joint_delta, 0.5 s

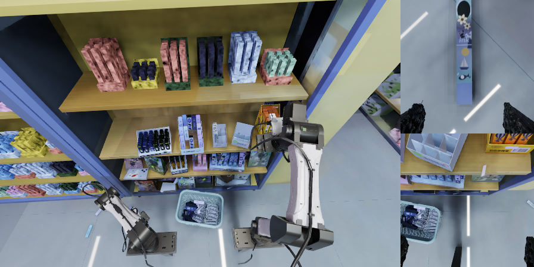R joints -14 77 100 -85 -5 -12, 273 -279 761, 47 -2 -89, -3 -100 0, 94. L joints 50 189 53 75 1 5, 177 426 102, 34 34 -88, 71 -70 0, 65. Camera -103 1 1325, 63 -1 -78, -4 -100 -3

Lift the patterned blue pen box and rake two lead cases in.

L504506515503502503499
